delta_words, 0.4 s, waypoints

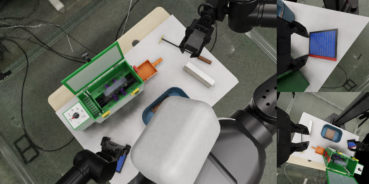R 198 950 340, -13 97 -22, -88 0 48, 29. L -98 1220 -13, 10 96 26, -94 0 34, 79. Camera 1222, 0 98 19, 100 0 0

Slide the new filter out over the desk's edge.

R open 1 L left 34 near 45 ccw 21 open 1
